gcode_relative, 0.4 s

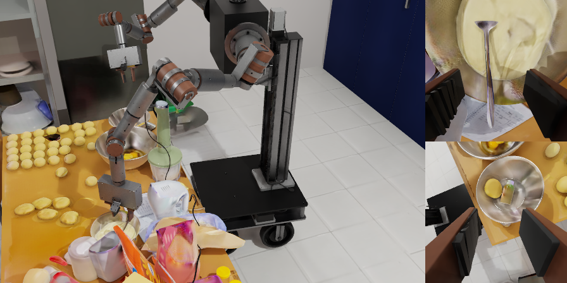R 544 -150 249, -6 42 -91, 93 -29 -20, 36. L 632 605 106, 2 0 -100, 83 -56 2, 55. Base. Head 18 54. Camera 588 1908 1282, -17 -81 -56, -98 21 0

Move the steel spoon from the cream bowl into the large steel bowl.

T1 G91 G1 X0.0 Y0.0 Z0.0 A0.0 B0.0 C0.0 S35.9
T2 G91 G1 X-7.8 Y-8.5 Z-21.5 A0.2 B0.6 C4.3 S29.6
